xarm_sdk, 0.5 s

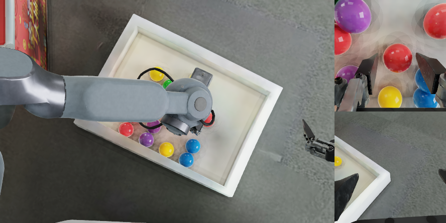R 310 -340 240, 79 21 -58, 27 -96 1, 101. L 304 -41 51, 1 -1 -100, -41 -91 0, 50. Camera 122 -8 1188, 19 1 -98, 4 -100 0
right.set_servo_cartesian([309.5, -339.8, 240.4, 179.4, -54.8, 16.0])
right.set_gripper_position(850)
left.set_servo_cartesian([304.4, -41.2, 50.8, 179.9, -0.5, -24.1])
left.set_gripper_position(419)

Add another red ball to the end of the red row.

left.set_servo_cartesian([301.6, -39.7, 54.4, 179.8, -0.1, -24.2])
left.set_gripper_position(273)
